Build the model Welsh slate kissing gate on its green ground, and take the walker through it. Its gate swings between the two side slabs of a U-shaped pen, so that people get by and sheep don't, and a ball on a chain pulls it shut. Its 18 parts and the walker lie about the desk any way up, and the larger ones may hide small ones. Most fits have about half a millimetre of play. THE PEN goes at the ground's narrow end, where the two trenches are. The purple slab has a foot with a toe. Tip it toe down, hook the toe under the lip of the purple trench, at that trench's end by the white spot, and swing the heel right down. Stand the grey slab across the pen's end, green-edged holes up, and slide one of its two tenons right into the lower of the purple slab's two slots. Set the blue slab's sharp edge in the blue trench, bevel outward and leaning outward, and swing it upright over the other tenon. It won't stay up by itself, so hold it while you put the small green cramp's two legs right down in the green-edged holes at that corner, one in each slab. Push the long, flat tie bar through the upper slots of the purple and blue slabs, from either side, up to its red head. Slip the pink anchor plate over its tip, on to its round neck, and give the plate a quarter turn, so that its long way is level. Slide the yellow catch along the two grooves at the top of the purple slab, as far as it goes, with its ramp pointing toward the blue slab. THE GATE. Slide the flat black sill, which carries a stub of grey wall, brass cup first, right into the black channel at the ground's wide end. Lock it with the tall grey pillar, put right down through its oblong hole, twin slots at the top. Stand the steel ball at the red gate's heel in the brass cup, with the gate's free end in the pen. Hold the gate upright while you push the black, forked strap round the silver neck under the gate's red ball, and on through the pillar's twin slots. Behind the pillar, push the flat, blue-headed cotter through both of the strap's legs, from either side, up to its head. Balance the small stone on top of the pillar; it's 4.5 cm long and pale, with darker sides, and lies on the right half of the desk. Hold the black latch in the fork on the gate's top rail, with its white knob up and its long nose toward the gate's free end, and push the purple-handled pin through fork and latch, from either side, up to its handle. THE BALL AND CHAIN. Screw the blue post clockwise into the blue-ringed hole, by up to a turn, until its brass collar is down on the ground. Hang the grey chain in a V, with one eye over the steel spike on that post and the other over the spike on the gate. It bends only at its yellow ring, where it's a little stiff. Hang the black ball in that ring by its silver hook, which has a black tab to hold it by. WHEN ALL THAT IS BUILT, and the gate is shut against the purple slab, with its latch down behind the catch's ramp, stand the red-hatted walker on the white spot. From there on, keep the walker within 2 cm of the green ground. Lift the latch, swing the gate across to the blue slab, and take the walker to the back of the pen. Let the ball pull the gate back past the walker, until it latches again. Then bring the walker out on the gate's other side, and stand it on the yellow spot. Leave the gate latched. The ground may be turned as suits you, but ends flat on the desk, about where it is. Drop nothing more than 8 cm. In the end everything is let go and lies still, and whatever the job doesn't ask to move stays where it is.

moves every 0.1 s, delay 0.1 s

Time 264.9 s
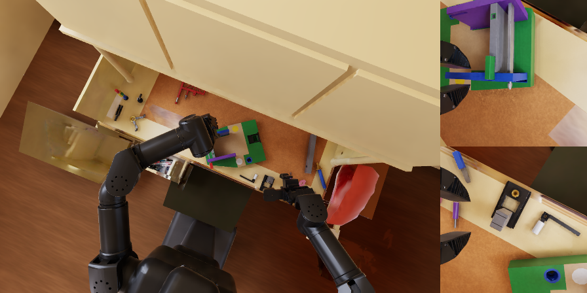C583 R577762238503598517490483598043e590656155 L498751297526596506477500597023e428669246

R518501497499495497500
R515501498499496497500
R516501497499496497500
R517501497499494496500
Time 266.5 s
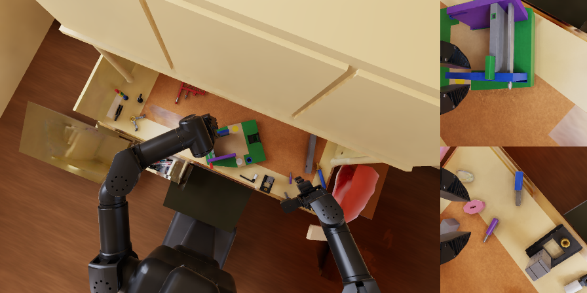C583 R598764234514598516452492587043e591656154 L498751297526596506477500597023e428669246

R510503498498495497500
R507502499499497498500
R506503499499497497500e502504500
R506504499499495497500
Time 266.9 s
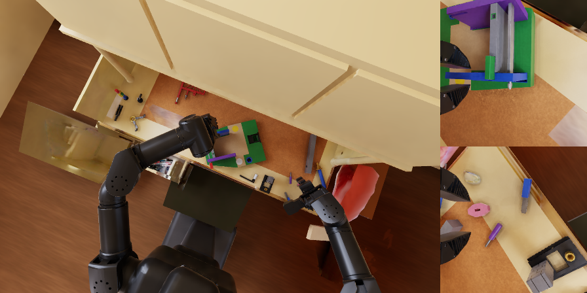C583 R601764234516597516446495584043e590657155 L498751297526596506477500597023e428669246

R505504499499495498500
R507503500499496498500
R506504500499496497500
R506504499499496497500
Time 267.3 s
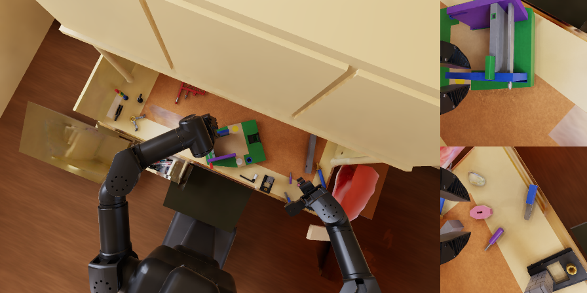C583 R602765234518597517440497580043e591658155 L498751297526596506477500597023e428669246

R503503498499497498500
R503503499
R503503500
R503504500
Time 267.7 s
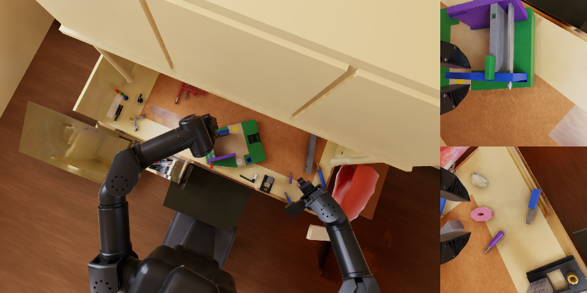C583 R603766234519597517438499578043e590658156 L498751297526596506477500597023e428669246

R503504500
R503504499500499499500
R504503500
R503504499
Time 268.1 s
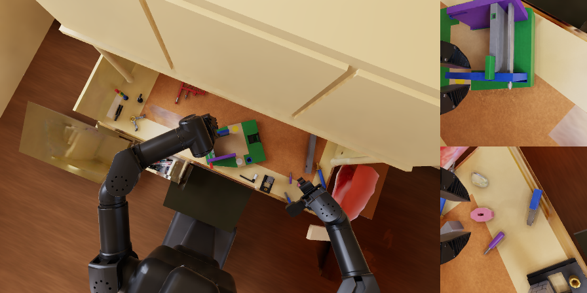C583 R604767234520597517437499578043e590658156 L498751297526596506477500597023e428669246

R503504499499499499500
R503504499
R503503500
R504504500
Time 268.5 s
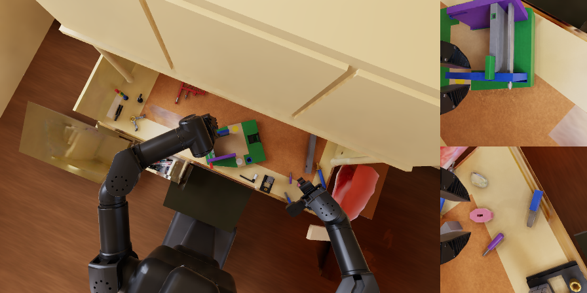C583 R604768234520597517436499577043e590659157 L498751297526596506477500597023e428669246

R503503500
R502502499
R502502499
R502502499
R502501499
R502501499
hold
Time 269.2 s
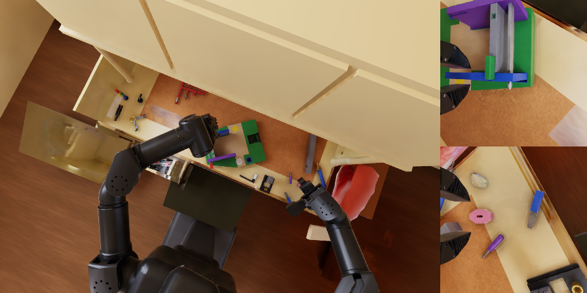C583 R605769234520597517436500577043e590659157 L498751297526596506477500597023e428669246

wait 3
R501505501500499500500
R501510501
R501511501
R501510502
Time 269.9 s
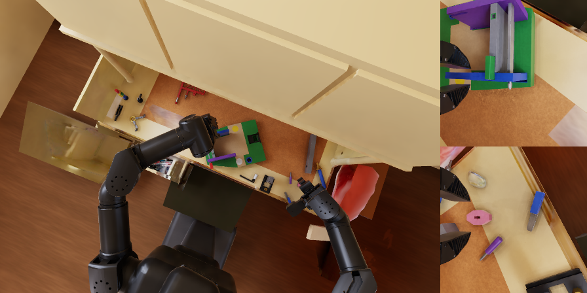C583 R606771234520597517436500577043e590660158 L498751297526596506477500597023e428669246

R501508502
R501506502
R501505502501499500500
R501506502
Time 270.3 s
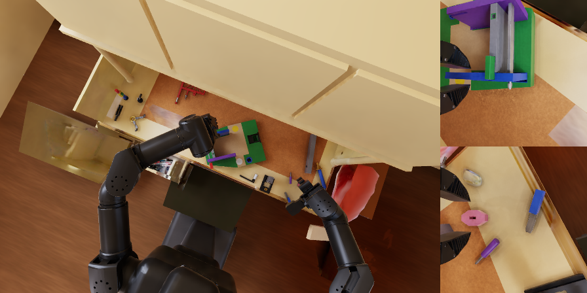C583 R606775234520597517435500576043e590662160 L498751297526596506477500597023e428669246

R501506501
R501505502
R500504502
R500504502
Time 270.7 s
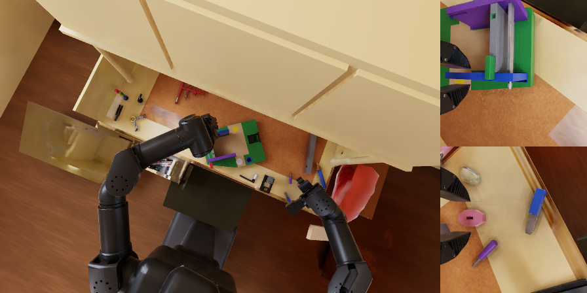C583 R607777235520596517435500576043e590663161 L498751297526596506477500597023e428669246

R500504502
R501503502
R501502502
R500501502
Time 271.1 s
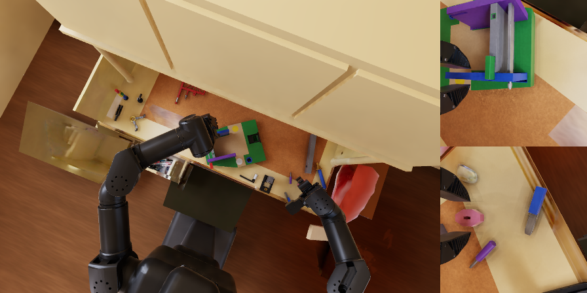C583 R607779235520596517435500576043e590664161 L498751297526596506477500597023e428669246

R499502502
R500502502
R500502501
R500502501
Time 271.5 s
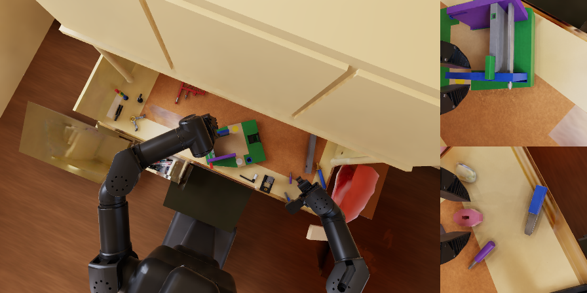C583 R607780235520596517435500576043e590665162 L498751297526596506477500597023e428669246

R500502502
R500502502
R500502502
R500502502
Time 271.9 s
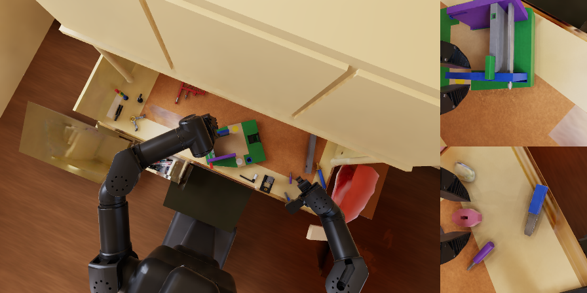C583 R607781235520597517435500576043e590666162 L498751297526596506477500597023e428669246

R501502502
R501501502
R500501501500500500460
R499501501500500500460
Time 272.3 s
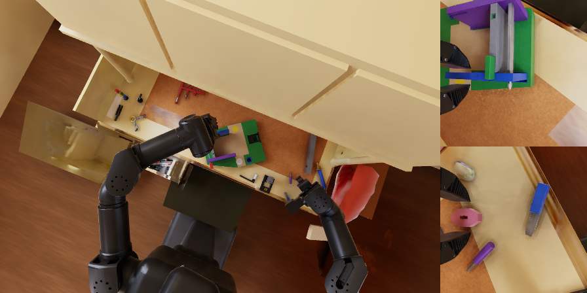C583 R608781236520596517435500576039e590666163 L498751297526596506477500597023e428669246

R499502499500500500466
R499501497500500500475
R499500497500500500475
R499500497499500501475
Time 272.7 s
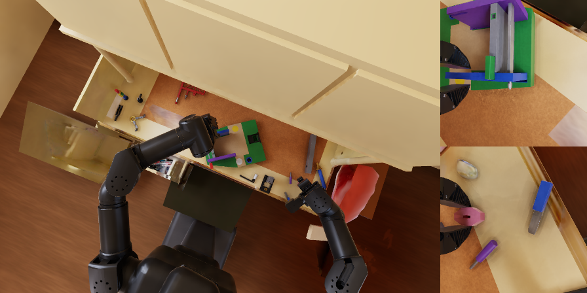C583 R608781236521596518435500576026e590666163 L498751297526596506477500597023e428669246

R499500498
hold
hold
hold
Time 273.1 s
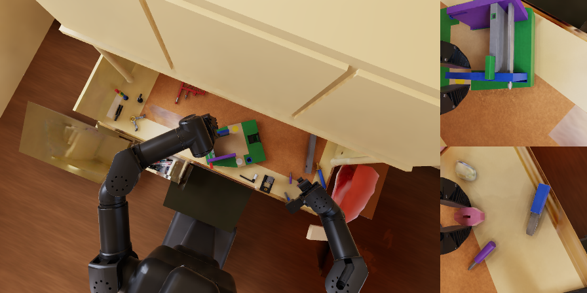C583 R608781236520596517435500576026e590666163 L498751297526596506477500597023e428669246

R500494500
R500488500
R500490501
R500490500
R499487499
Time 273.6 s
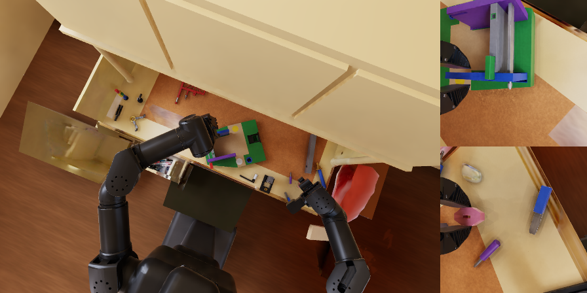C583 R608778236520596517435500576026e590664162 L498751297526596506477500597023e428669246

R499484501
R500488501
R500488500
R500486500
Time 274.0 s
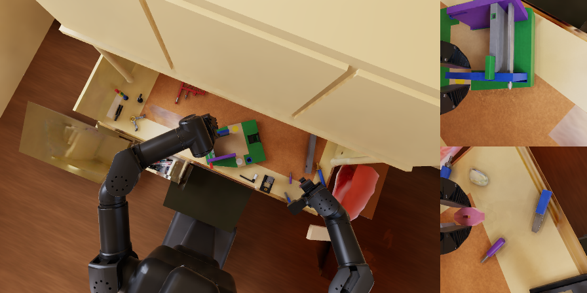C583 R608773236520596517435500576026e590662160 L498751297526596506477500597023e428669246

R500489501
R500496500
R499499499
hold
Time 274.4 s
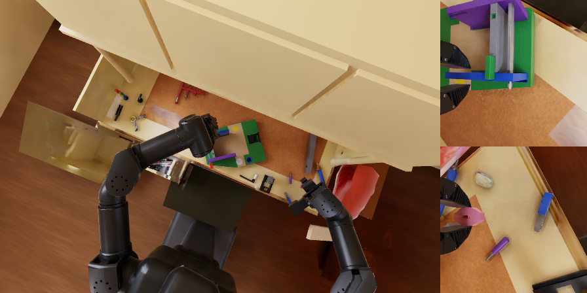C583 R608770236520596517435500576026e590660159 L498751297526596506477500597023e428669246

hold
hold
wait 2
R494499502500498503490 L501498494498502497540
R488497502500495506490 L502496488495504495540
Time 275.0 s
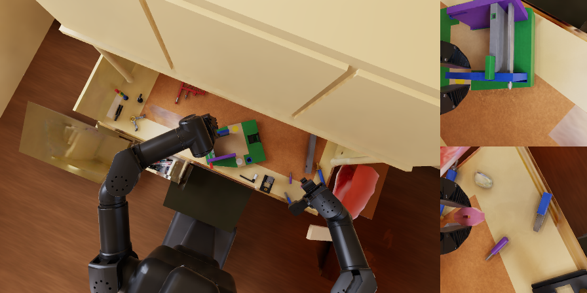C583 R607770235519597517434499575026e590660159 L498751296526596505477501597028e428669246

R492497503500496504490 L500497492496502496533
R493498503500498503490 L500497492498502497515
R489498503500497504490 L501496488497503496505
R486498503499496504490 L502495486496503496500
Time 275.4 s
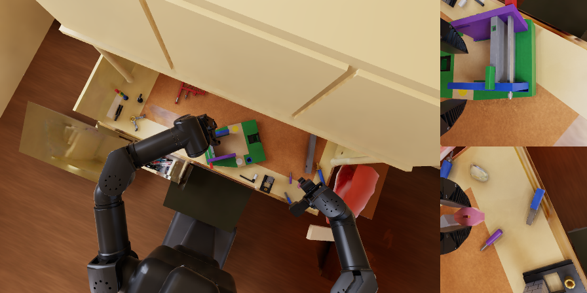C583 R603768236512598518431495572026e590660159 L498749292532595499481507598065e423669246

R486497503499496504490 L502495486496503496500
R486497504500497505490 L502495486496503496500
R488498503500497505490 L501495486497503496500
R492499502500497503490 L501496490498502497500
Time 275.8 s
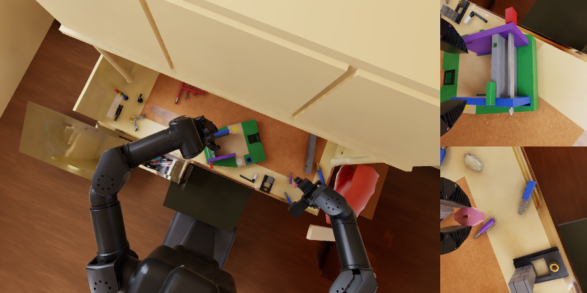C583 R597767237504598517428491569026e589660161 L499748286537593492486514598065e419669246

R491498503500498502490 L501495491498501498500
R488498503499498503490 L502494488497502498500
R485497503499497504490 L501494487497502497500
R486497503500498503490 L501494487498502497500
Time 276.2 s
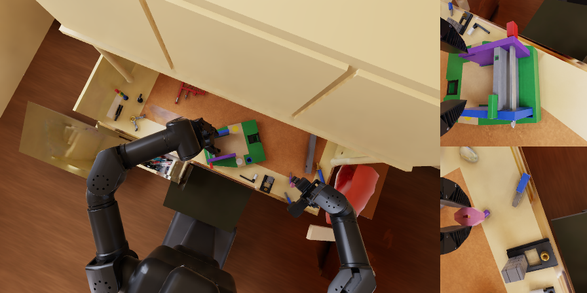C583 R593766238499599517426488566026e588660162 L500746281540591488490518598065e416669246

R486497503500498503490 L501494487498502497500
R485497503500497503490 L502494486497502497500
R485497504500497504490 L501494486497502497500
R486498503500498504490 L501494487498502497500
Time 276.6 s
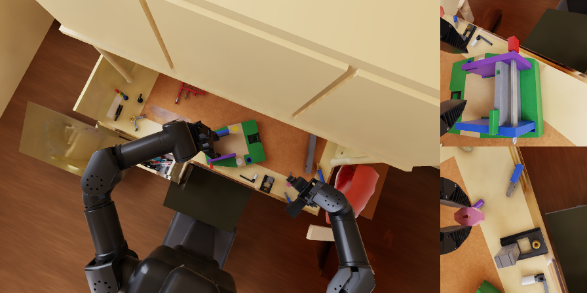C583 R587765238494598517425485564026e588660163 L500743276543589483493522597065e412669246

R487498503500498503490 L501494487498502497500
R485497503500498503490 L501494487497502497500
R484497503500498503490 L501494487497502497500
R484498502500498503490 L500493487497502497500
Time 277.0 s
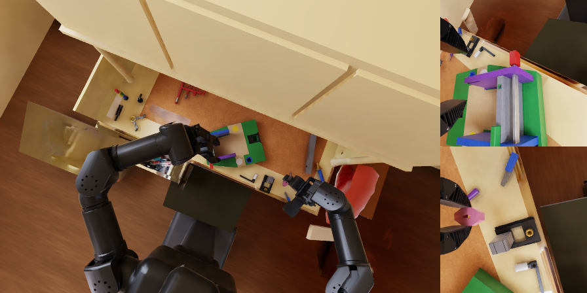C583 R582764240489598517424481563026e587660164 L501741270546586479497526597065e409669246

R484498502500497503490 L500493486497502497500
R484497502499497503490 L501494486498502496500
R484497502499498504490 L501494487498502496500
R488498503500498503490e501504501 L500495488497502497500
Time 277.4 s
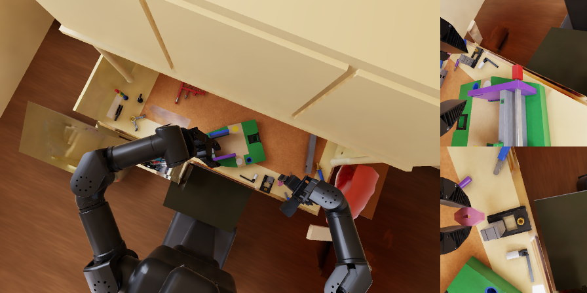C583 R576762240484597516423478560026e586660165 L501738265550583474501529596065e406670245

R488498503e501504500 L501497490497502498500
R486498502500499503490 L501498491497502498500
R484497502500498504490 L501498490497502497500
R485498502500498503490 L501499490497502497500
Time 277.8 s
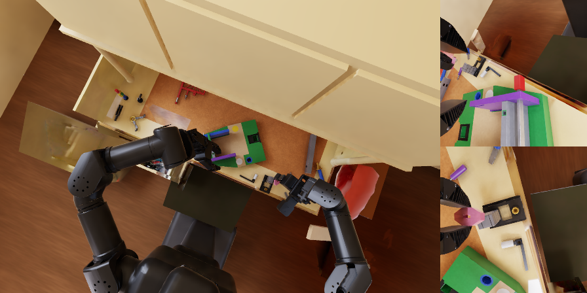C583 R570761241480597515423475559026e586660166 L501737261552580470505532594065e404670245

R485497503500498503490 L501499490497502497500
R484498503500498503490 L501498490497502497500
R484498503500498503490 L501498491497502497500
R486498502 L501499492497502498500
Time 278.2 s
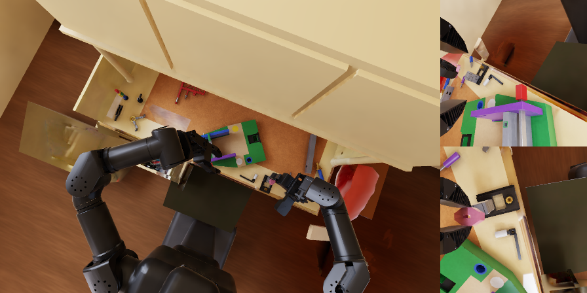C583 R565760242476596515423472557026e586661167 L502736257554577465509536593065e402671245

R486498501500498503490 L501502494
R485497502500498503490 L502503495499501499500e499509501
R485497503500499503490 L503504495e499509501
R485498503500499503490 L503504495498501498500
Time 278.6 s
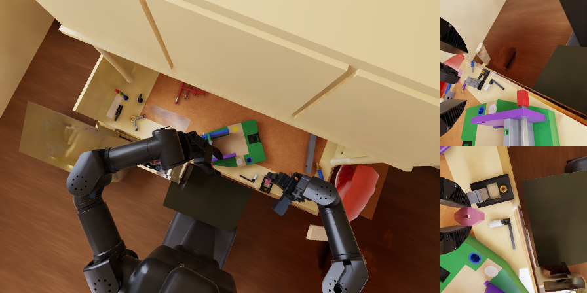C583 R559758243472595515423468556026e585660168 L503736255555575463512537592065e402673245

R484498502500498503490 L503504495
R483498502500498503490 L502504496
R483498501500498503490 L502504496499501499500
R486499501500498503490 L502503496
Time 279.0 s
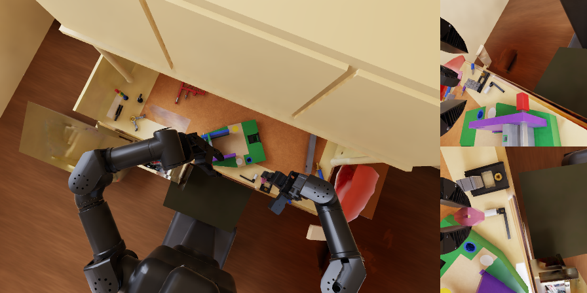C583 R554757244468594514423465554026e584660169 L504737253556573461513538591065e402675245

R486498502500498503490 L501503497
R485498502500498503490 L500501499
R485497503500499503490 L500501499
R485497502500499503490
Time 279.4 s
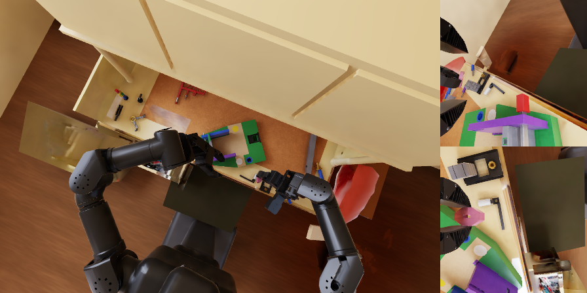C583 R548756245464592514424462553026e583661170 L505738253556573461514539591065e402675245

R484498502500498503490
R483498502500498504490
R484498502500498504490
R488498503
